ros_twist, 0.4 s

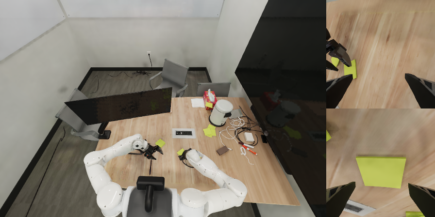R 429 -215 47, 46 21 -86, -57 81 -11, 78. L 361 6 121, -15 -63 -76, -34 76 -55, 79. Camera -68 -68 1246, 65 4 -76, 6 -100 -1

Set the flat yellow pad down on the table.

right_twist: {linear: {x: 0.002, y: 0.003, z: -0.035}, angular: {x: 0.00, y: -0.01, z: 0.00}}
right_gripper: {position: 0.080}
left_twist: {linear: {x: 0.000, y: 0.000, z: 0.000}, angular: {x: 0.00, y: 0.00, z: 0.00}}
left_gripper: {position: 0.079}
